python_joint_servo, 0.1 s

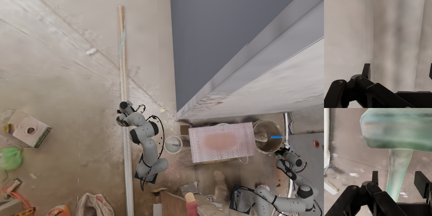R joints -70 60 32 -111 -52 172 -41, 557 -772 17, 36 9 -93, -57 81 -14, 60. L joints 32 42 10 -120 -16 158 31, 392 862 25, -4 -1 -100, -38 92 1, 89. Camera 94 665 2283, 20 -6 -98, 31 -94 12
right.servo_j([-1.227, 1.050, 0.555, -1.930, -0.913, 2.996, -0.717])
right.gripper.move(0.060)
left.servo_j([0.560, 0.730, 0.179, -2.089, -0.283, 2.766, 0.547])
left.gripper.move(0.089)

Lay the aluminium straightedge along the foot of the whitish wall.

right.servo_j([-1.357, 0.896, 0.651, -2.091, -0.899, 2.954, -0.727])
left.servo_j([0.600, 0.776, 0.134, -2.069, -0.311, 2.825, 0.568])
